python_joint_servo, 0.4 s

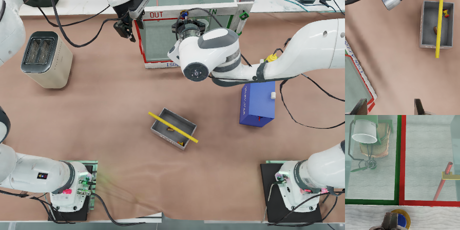R joints -3 26 65 -105 -103 116 -72, 577 -17 393, 92 3 -39, -4 100 0, 0. L joints -8 6 -25 -90 -8 97 84, 478 170 433, -7 -16 -98, -90 44 0, 55. Camera -50 34 1037, 33 1 -94, -1 -100 -1
right.servo_j([-0.046, 0.458, 1.132, -1.829, -1.799, 2.029, -1.263])
right.gripper.move(0.000)
left.servo_j([-0.140, 0.097, -0.441, -1.573, -0.132, 1.698, 1.468])
left.gripper.move(0.055)

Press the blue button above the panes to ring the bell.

right.servo_j([-0.012, 0.515, 1.094, -1.784, -1.859, 2.043, -1.268])
